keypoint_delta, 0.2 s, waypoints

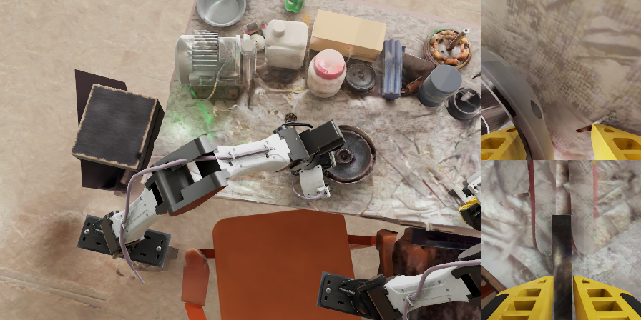R 546 1086 146, -26 91 31, 80 3 59, 13. L 189 1099 257, 39 92 6, -90 39 -18, 42. Camera 1114, 0 97 24, 100 0 0

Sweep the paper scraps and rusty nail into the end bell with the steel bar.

R479456520522502514502499498 L506496503511497508499499505
